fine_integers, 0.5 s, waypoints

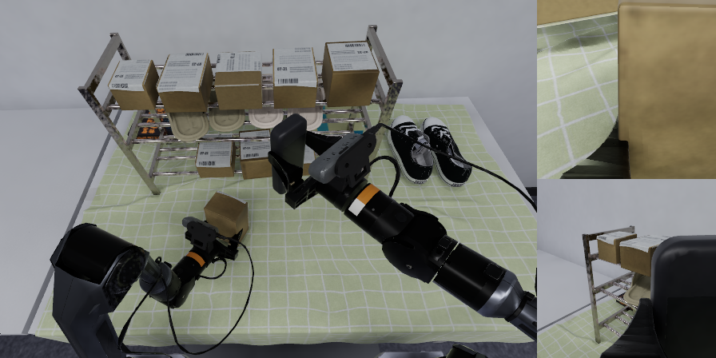R 300 -16 406, 73 69 0, 69 -73 -1, 62. L 338 146 44, 84 -38 -39, -42 -91 0, 78. Camera -5 7 749, 58 3 -82, 0 -100 -3
30038,-1598,40575,-17808,-6953,-17718,6202,33759,14640,4415,23885,-5262,15759,7846

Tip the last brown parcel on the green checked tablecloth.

30041,-1607,40573,-17807,-6947,-17714,2103,33247,14856,3704,24174,-5312,15370,7616
